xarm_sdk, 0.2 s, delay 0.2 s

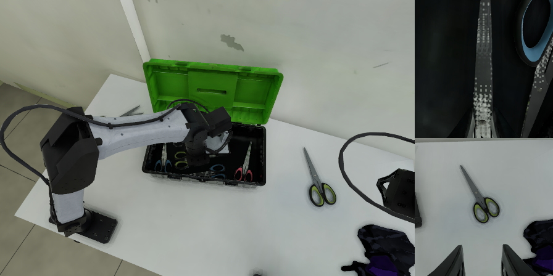R 268 -357 316, 47 0 -88, -1 -100 0, 32. L 295 48 41, 1 -1 -100, -88 -48 0, 15. Camera 78 -60 718, 40 13 -91, 32 -95 0
right.set_servo_cartesian([268.5, -356.7, 315.9, -179.8, -28.1, -0.8])
right.set_gripper_position(273)
left.set_servo_cartesian([295.3, 47.7, 41.4, -179.9, -0.7, -61.2])
left.set_gripper_position(128)

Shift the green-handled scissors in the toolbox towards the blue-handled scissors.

right.set_servo_cartesian([268.5, -356.7, 316.1, -179.8, -28.2, -0.7])
right.set_gripper_position(265)
left.set_servo_cartesian([295.1, 48.8, 37.7, -180.0, 0.0, -61.1])
left.set_gripper_position(0)
